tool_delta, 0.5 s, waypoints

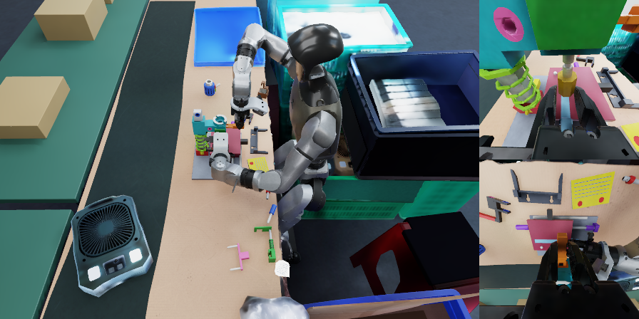R 2 791 768, -3 100 0, 1 0 -100, 14. L -64 869 762, -3 29 96, 100 5 2, 24. Camera 948, 0 79 61, 100 0 0

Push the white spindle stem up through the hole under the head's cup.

R500500500500500500486 L508498498500500500476
